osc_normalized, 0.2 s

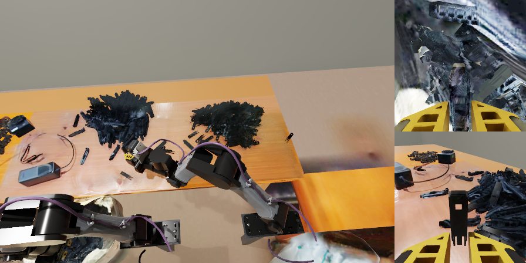R 289 306 75, 48 87 -9, 88 -48 1, 11. L -18 541 -48, 0 -1 -100, 98 -18 0, 14. Camera -117 47 826, 54 -3 -84, -7 -100 -2

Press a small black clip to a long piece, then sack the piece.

[0.000, 0.000, 0.000, 0.000, 0.000, 0.000, 1.00, -0.006, 0.003, -0.002, 0.004, 0.004, 0.000, 1.00]
